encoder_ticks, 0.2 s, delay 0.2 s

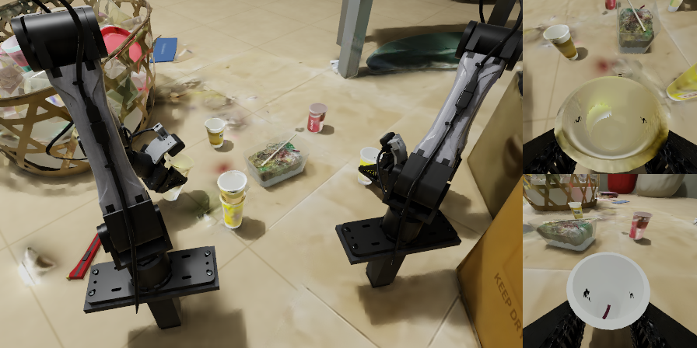R joints -48 143 39 31 -70 -73, 294 -315 55, 76 55 -34, 58 -81 1, 46. L joints 17 120 42 3 45 76, 329 188 91, 36 -64 -68, -90 -44 -7, 63. Camera -331 102 679, 71 -14 -69, -20 -98 0
1498,3671,2488,2397,1251,1223,46,2237,3418,2525,2078,2561,2911,63

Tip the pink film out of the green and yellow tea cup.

1496,3572,2467,2312,1251,1213,45,2312,3565,2611,2078,2821,2981,62
